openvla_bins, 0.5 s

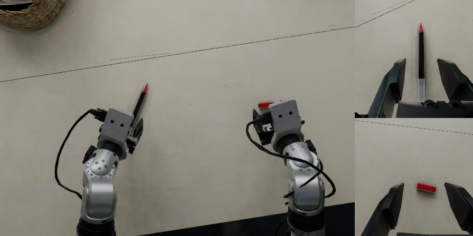R 199 -20 802, -18 -66 73, 95 -30 -4, 57. L -104 0 810, 26 -61 75, 93 36 -3, 44. Camera 853, 0 -5 -100

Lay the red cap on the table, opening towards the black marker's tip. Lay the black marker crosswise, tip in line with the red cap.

129 122 135 119 119 162 174 128 128 128 128 128 128 137
